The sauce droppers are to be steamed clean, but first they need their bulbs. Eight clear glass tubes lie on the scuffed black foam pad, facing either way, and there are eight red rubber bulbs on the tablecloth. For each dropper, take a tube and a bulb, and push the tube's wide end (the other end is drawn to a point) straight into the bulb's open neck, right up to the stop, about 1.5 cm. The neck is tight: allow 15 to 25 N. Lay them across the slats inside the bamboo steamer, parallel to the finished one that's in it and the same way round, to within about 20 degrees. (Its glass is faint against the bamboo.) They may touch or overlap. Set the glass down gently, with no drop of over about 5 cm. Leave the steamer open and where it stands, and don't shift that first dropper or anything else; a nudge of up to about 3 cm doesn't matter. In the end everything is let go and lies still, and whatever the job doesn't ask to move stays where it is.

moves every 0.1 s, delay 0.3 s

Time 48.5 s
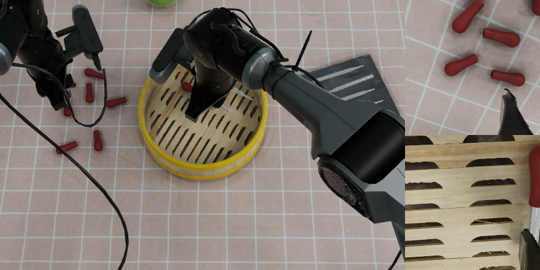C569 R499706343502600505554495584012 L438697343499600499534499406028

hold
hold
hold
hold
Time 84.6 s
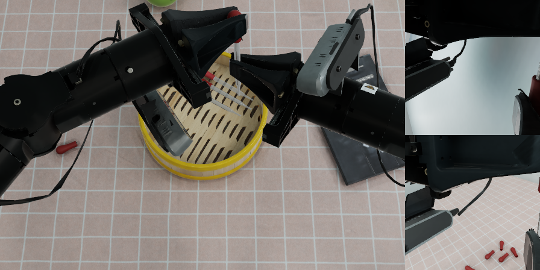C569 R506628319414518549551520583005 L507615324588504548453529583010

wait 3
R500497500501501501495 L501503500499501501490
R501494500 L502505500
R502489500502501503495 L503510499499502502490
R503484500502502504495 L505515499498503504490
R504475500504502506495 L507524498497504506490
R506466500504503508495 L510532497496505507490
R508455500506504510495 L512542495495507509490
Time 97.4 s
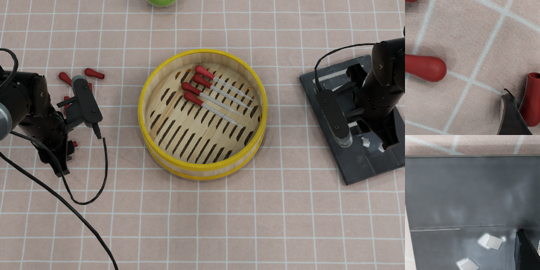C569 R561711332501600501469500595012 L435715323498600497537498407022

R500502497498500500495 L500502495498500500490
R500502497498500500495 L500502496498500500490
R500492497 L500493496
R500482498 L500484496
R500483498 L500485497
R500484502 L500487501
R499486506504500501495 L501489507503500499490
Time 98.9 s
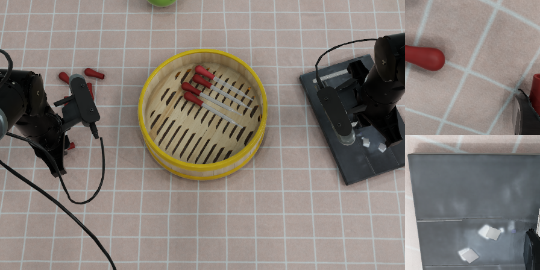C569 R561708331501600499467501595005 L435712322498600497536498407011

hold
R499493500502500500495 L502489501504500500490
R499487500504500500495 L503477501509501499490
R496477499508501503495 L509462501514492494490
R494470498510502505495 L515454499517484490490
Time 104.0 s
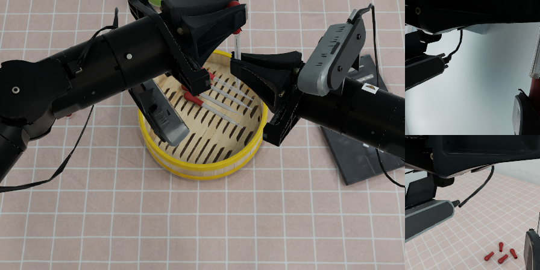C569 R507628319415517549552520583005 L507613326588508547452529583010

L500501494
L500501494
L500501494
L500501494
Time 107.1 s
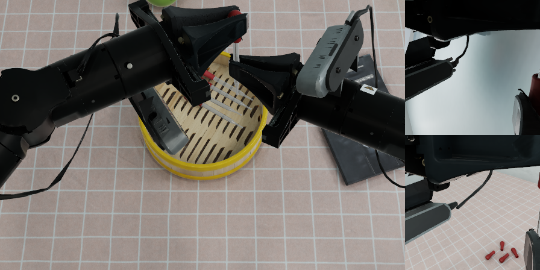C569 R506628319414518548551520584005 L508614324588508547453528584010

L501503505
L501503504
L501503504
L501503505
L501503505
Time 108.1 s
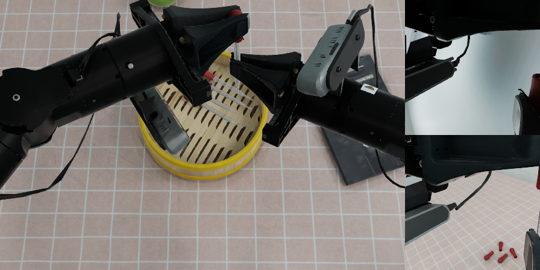C569 R507628319415518549552520583005 L508614324588507546454527584010

L499502503
L499502503
L499502503
L499502502
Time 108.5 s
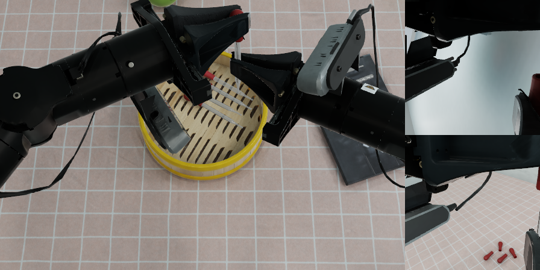C569 R507628320415518549552520583005 L508614324589507546454528584010

L499502502
L499501502
L499501502
L499501502
L499501502
L499501502
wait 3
L499501503
L499502505
L500502504
L500501503
R500498499 L500501502
R500498499 L500501502
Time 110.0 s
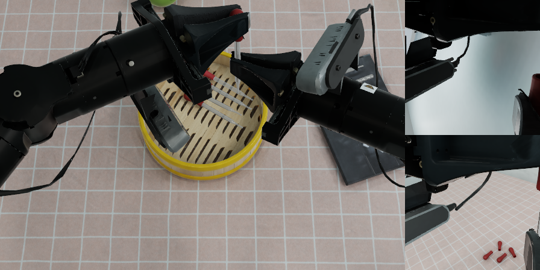C569 R507629320415518550553521583005 L508614325589508546454528584010

R500498499 L500501502
R500498499 L500501502
R500498499 L499501502
R500498499 L499501502
L499501502
R500498498 L499501502
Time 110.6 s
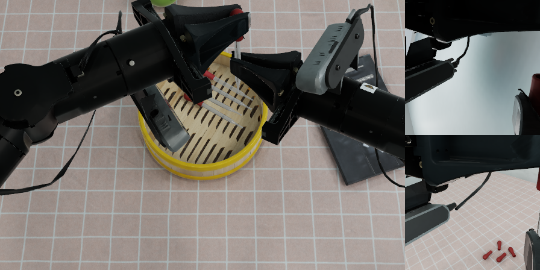C569 R507629320415518550553521582005 L508615325589508546454528584010

R500499498
R499499498
R499499498
hold
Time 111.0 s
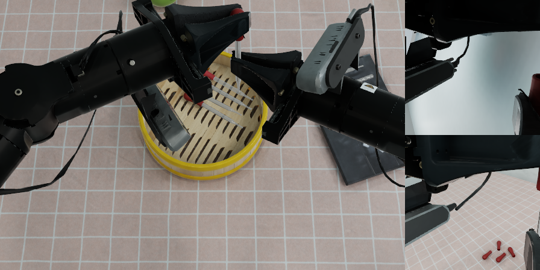C569 R507629320415518550553521582005 L508615325589507546454528585010

hold
L499496502
L499491503
L499490504
L499488504
L498489503
L498490502
L498490502
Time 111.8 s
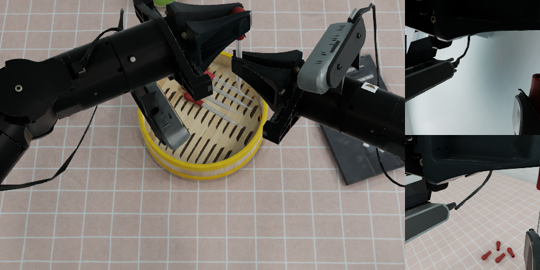C569 R507629320415518550553520582005 L509614325589509544455529585010

L498490502
L498490502
L498490502
L498491502
L498493501
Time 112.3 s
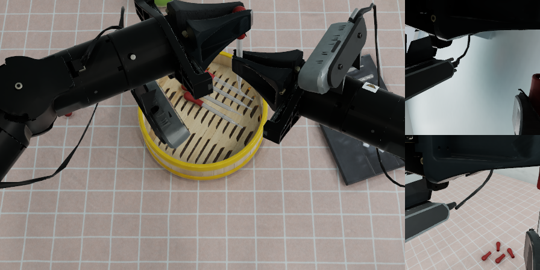C569 R507628320415518550553520582005 L509614325589509544455529585010

R502503503 L499493499
R503506505497502499496 L499492497
R502508506497502499496 L499491497
R502508505497502499496 L498492497
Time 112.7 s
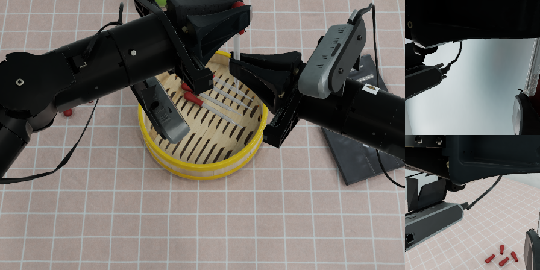C569 R506627319414516548551519584005 L509614327589510545454528584010

R502507505498502499496 L498493497
R502507505 L499494497
R502507505 L499495497
R501506504 L499496498
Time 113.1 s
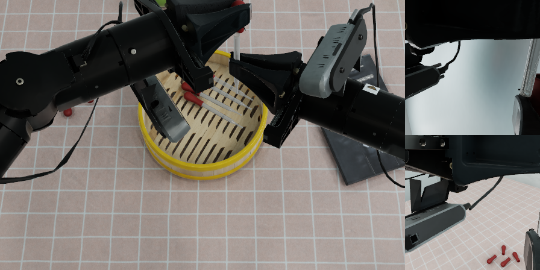C569 R506626318414516548551520584005 L508614327589509545454528584010

R501506503 L500497499
R500504502
R500502501
hold
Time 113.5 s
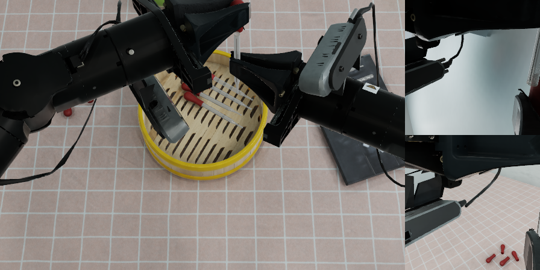C569 R506627319414516548551520584005 L508613327589509545454527585010

hold
hold
hold
L499500498
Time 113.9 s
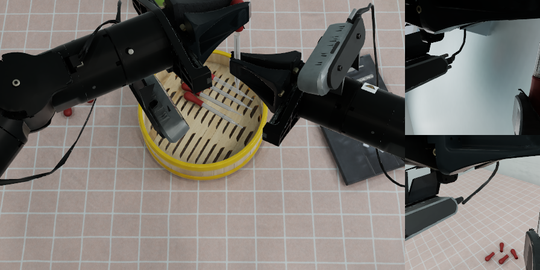C569 R507628319414517549552521583005 L508612327589508545454528585010

L499499496
L499501496
L500505497
L501509498
L501511498
L502509498
L502507497
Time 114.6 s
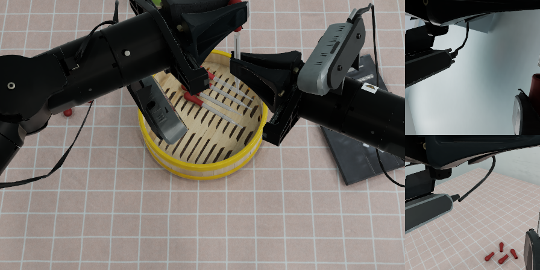C569 R507628319415517549552521583005 L508611326589507546454527585010

L502505497
L502506498
L502506498
L502506498
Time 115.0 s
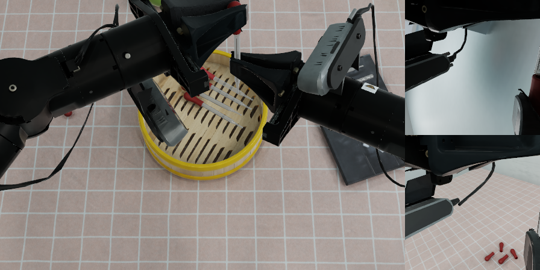C569 R507628319415517549552521583005 L507612326589507546454528584010

L501505499
L501503499
hold
hold
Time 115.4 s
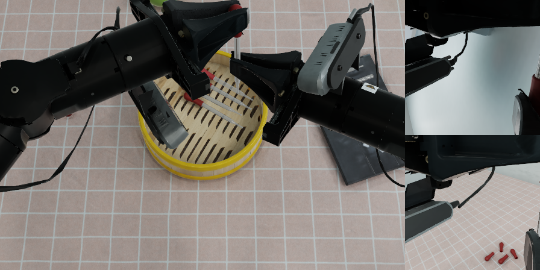C569 R507628319415517549552521583005 L508613325589508546454528584010

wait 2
R501497500 L501503500
R501495500501500501496 L502505499499501501490
R501489500502501502496 L503510499499502502490
R502484501503501504496 L505513498498503503490
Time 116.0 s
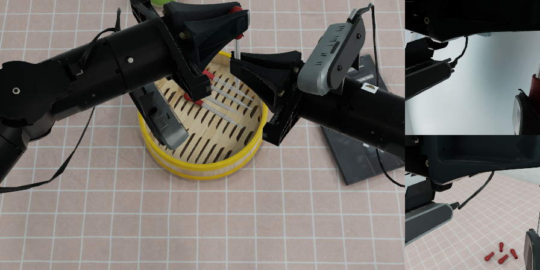C569 R507628319415517549552521583005 L508614325589508546454528584010

R504474500504502506496 L507523496497504505490
R505465500505503508496 L508531496496505507490
R507455500506503510496 L511541494494506509490
R509444500508504512496 L513551492493508511490
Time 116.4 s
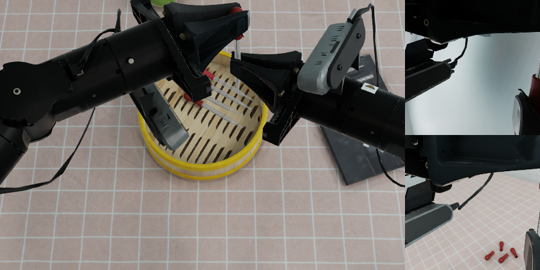C569 R507628320415518549552521583005 L508614325589508546454528584010

R511437499509505514496 L515558490492509513490
R512430498510505515496 L516564488491510514490
R513428498511505515496 L517567487490511515490
R515425497512506516496 L516568485489512515490
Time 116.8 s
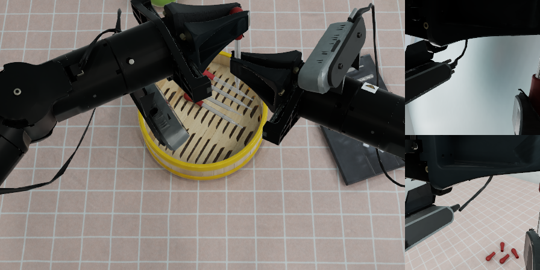C569 R507628320415517549552522583005 L508614325589508546454527585010

R515427498512506516496 L516567485489512515490
R515429497512506515496 L516566485489511515490
R515430497511506515496 L515566485489511515490
R515431497511506514495 L515566485489511514490
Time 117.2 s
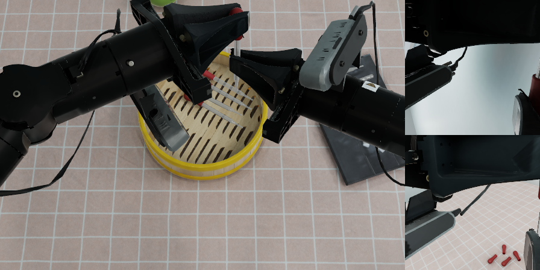C569 R506626320414516549552523582005 L508614325588507546454526585010

R515431497511505514496 L515565486490511514490
R515431497512505514495 L515564486490511514490
R510454499509504509496 L511546490492508510490
R504481502505502503496 L506532496494504506490
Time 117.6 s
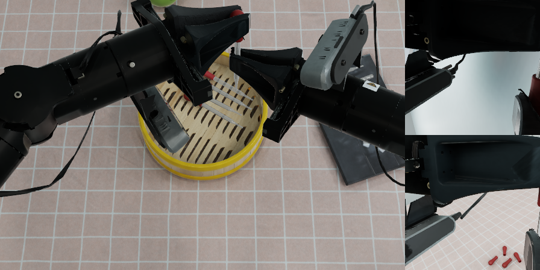C569 R506626320414516549552524582005 L508614324589508546454526585010

R500506504500500497496 L500519501495501503490
R497527505497499492496 L494503506498498500490
R497526505497499492496 L496510508497498501490
R498524505497499493496 L498515508496499503490
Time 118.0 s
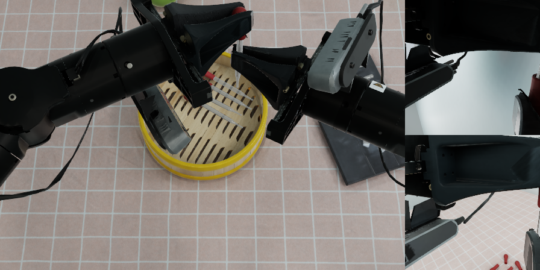C569 R507622318414512549551522583005 L509610323589504545456525586010

R498524505497499493496 L499515508496499503490
R498524505497499493496 L499515507496499503490
R498524505497499493496 L498515508497499503490
R498524505497499494496 L499515507497499503490
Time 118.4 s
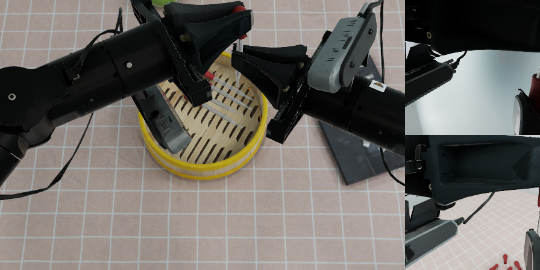C569 R507622318414512549551521583005 L509610323589504545456526586010

R497522504497499494496 L499514507498499503490
R498519503497499496496 L499511505499499503490
R498516502498499497496 L500507503
R498511500 L500503502
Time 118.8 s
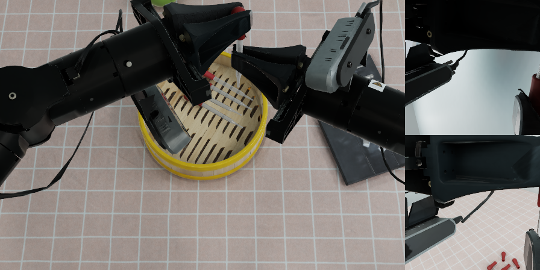C569 R507622319414514549551520583005 L508611323589505545456528585010

R498507499
R498504498 L500497499
R498504498 L500497499
R498503498 L500497499
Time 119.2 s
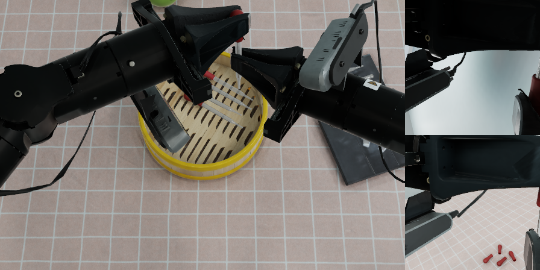C569 R507626320415517549552520583005 L508615325589508546454528584010

R498503498 L500497499
R498502498 L500496499
R498502498 L500497499
R499502499 L500497499
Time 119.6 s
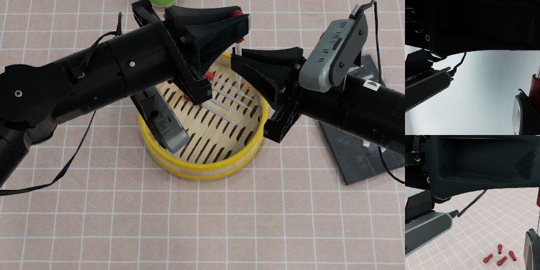C569 R507626320415517549552520583005 L508615325589509545454528584010

R499502499 L500497499
R499502499 L500497499
R499502500 L500497499
L500497499
L500497499
L500498499
L500498499
L500498499
L500498499
L500498499
L500498499500500499519
L500498499500500499519
L500498499500500499514
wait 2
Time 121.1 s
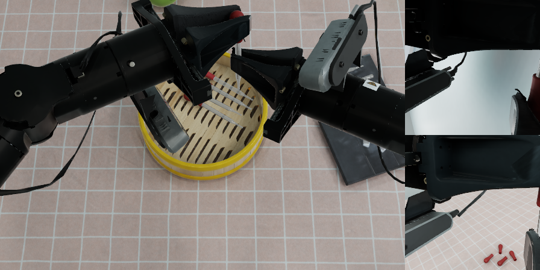C569 R507627320415517549552520583005 L508615325589508545454527585021

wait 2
R505503496499501499496 L490500496500498500500
R509508494 L479500492501497500500
R509524496494500494496 L461506488502493501500
R508537500490498489496 L449512486503490503500
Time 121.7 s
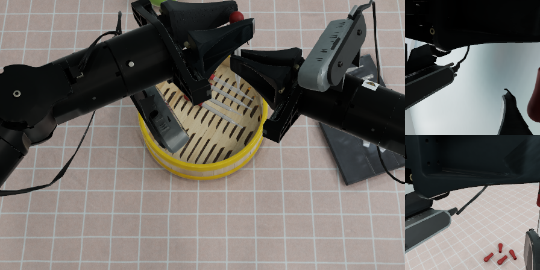C569 R507627320415517549552520583005 L508614325589508545454527585028

R498552509483492478496 L445529494511489516500
R488564517478487469496 L446543502519490528500
R483565524477486460496 L453556511523496541500
R482564527479487454496 L459561515524501548500
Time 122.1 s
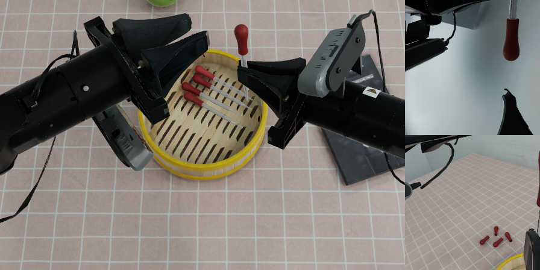C569 R509636320416528547553522582005 L494615321583507555445524580028

R483562526485493450496 L465561517522508552500
R485563526491498447496 L468562518520513555500
R490567524495502453496 L471563519516520555500
R494571523496505460496 L471561521514524555500
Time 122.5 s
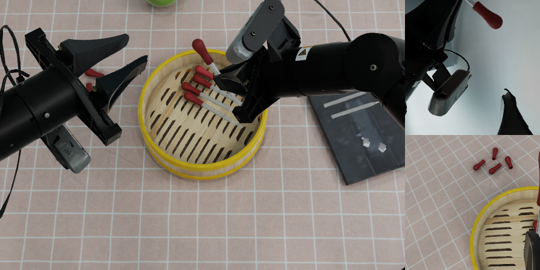C569 R501658329434572522549519585005 L477630324573526564440479577028

R498568515494504472496 L472558521511530554500
R501563509493503481496 L472557521509533552500
R501549504493502489496 L473557521505538550500
R501539503494501492496 L473557521502540548500
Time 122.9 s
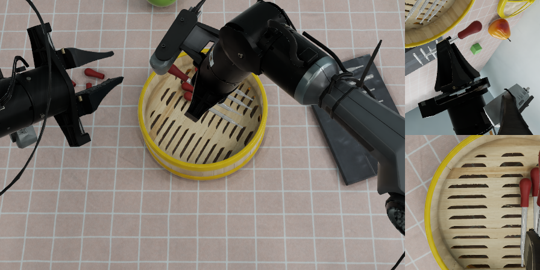C569 R495683335478597513552500585005 L468650330561556556482440578028

R501524504496501495496 L472558521499543545500
R500515504498501496496 L472559520496545543500
R500505503 L473562521492546540500
R501500503 L473563521489546537500
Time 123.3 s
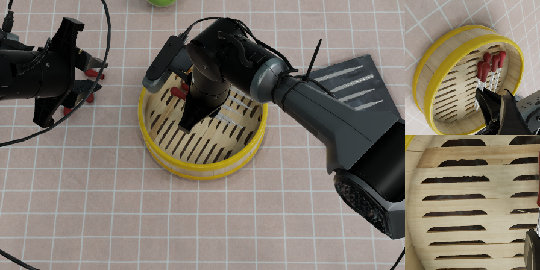C569 R495703336493600504553500585005 L459668337543582538547444568028

R501497503 L475561520487540531500
R501496503 L477557519487534526500
R501496503501501500514 L483546514489522517500
R501496503501501500507 L487537509491512511500
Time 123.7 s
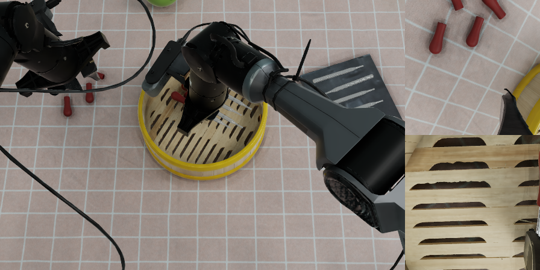C569 R495706337495600502553501585005 L451688344518597513591478536028

R500496502 L493521504494505506500
R500497501 L496510502496503504500
L497504501498502503500
L497503500499501502500
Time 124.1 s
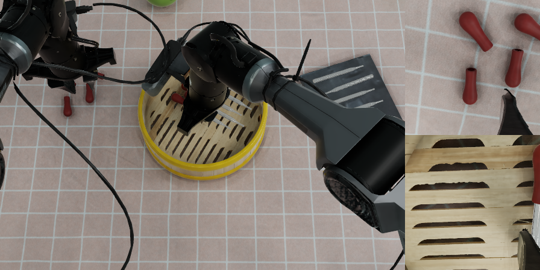C569 R495706337495600503553500585013 L446703348504600500599496515028

L497503499
L497503499
L497503499
L498502499
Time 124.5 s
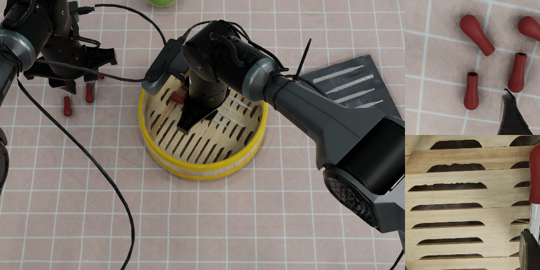C569 R495706337495600503554500584012 L446704349503600498599497515028

L499502499
hold
hold
hold
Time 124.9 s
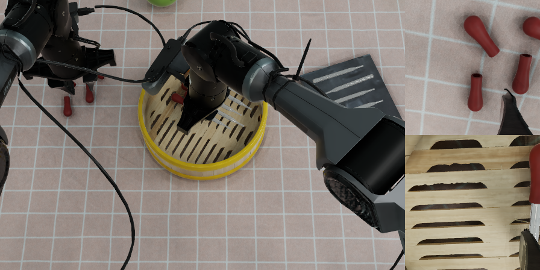C569 R495706337495600503554500584012 L445704349502600498599499514028

R501487500502500502500
R503475500504501504500
R520464500506496503507
R538459500506492502507
R562469502506479498500
R578479503505469494500
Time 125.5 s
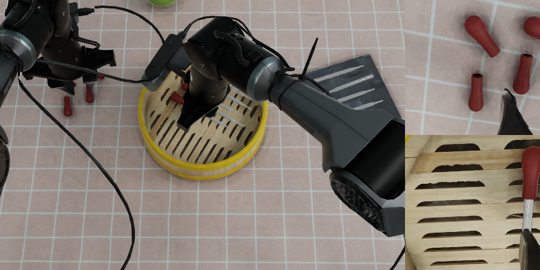C569 R495702337493600505554499584012 L445705349502600498599499514028

R585493502504460491500
R586501502504455490500
R586509502502455490500
R585513503500456490500
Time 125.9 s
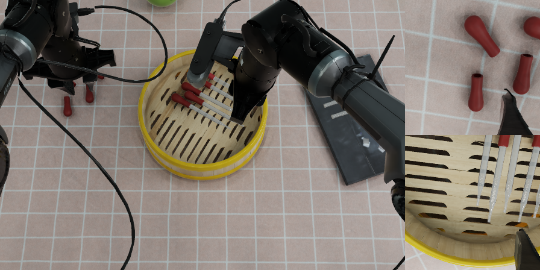C569 R515689337492599510533493594018 L445705349502600498599499514028

R577520502497465492500
R569524501495473494500
R548527500494484496500
R531528500493491498500
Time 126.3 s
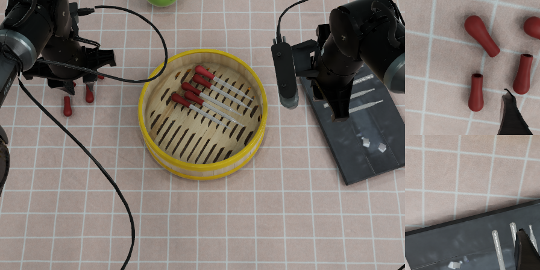C569 R544690337498600508485492599018 L445705349502600498599499514028

R515523499494496499500
R507516499496498500500
R503511499
R501509499
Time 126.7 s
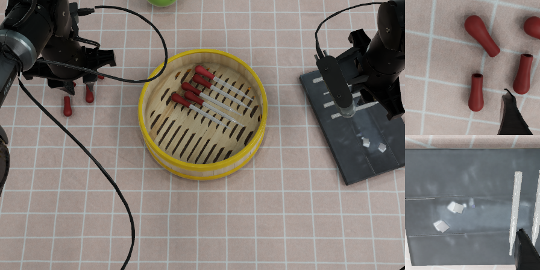C569 R560696338501600502468498595018 L445705349502600498599499514028

R501508498
R501508498
R501507498
R501505499
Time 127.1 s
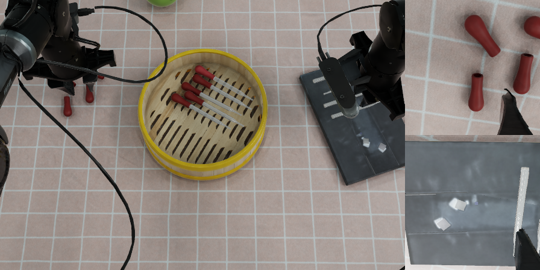C569 R561698338501600501467500594018 L445705349501600497599499514028

R500502499
hold
hold
hold
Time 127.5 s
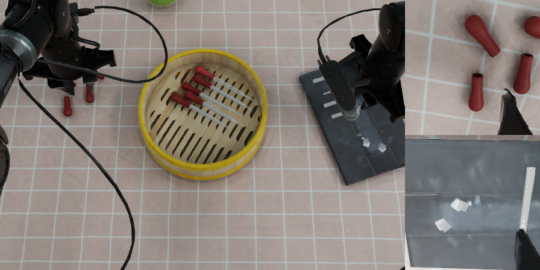C569 R561699337501600500466501594018 L445705349501600497599499514028

hold
hold
hold
hold
